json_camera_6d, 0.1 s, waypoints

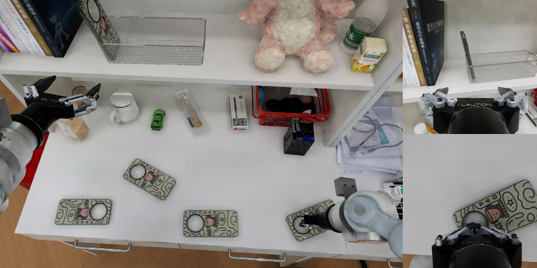R 300 274 887, -19 37 91, 98 17 14, 0. L -263 -114 626, 18 -62 77, 98 18 -9, 101. Camera 922, 0 -48 -88
{"right": {"position": [0.300, 0.274, 0.887], "rotation": [0.100, -0.915, 0.390, 0.976, 0.166, 0.139], "gripper": 0.000}, "left": {"position": [-0.263, -0.114, 0.626], "rotation": [0.080, -0.768, -0.635, 0.980, 0.176, -0.090], "gripper": 0.101}}

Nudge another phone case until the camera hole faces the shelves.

{"right": {"position": [0.257, 0.271, 0.889], "rotation": [0.094, -0.915, 0.392, 0.976, 0.162, 0.143], "gripper": 0.000}, "left": {"position": [-0.262, -0.115, 0.627], "rotation": [0.079, -0.769, -0.635, 0.980, 0.176, -0.091], "gripper": 0.101}}
